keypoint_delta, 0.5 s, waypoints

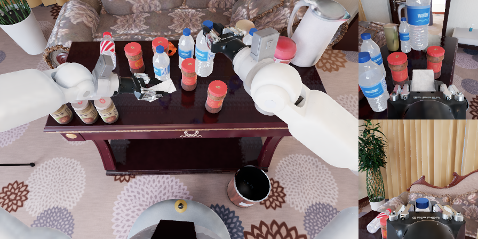R 81 412 543, -42 17 89, 91 3 42, 30. L -52 614 476, 80 51 32, 37 0 -93, 50. Camera 764, 0 87 50, 100 0 0

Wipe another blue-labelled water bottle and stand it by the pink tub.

R567509534549503523496502495 L474463522483500544514500464
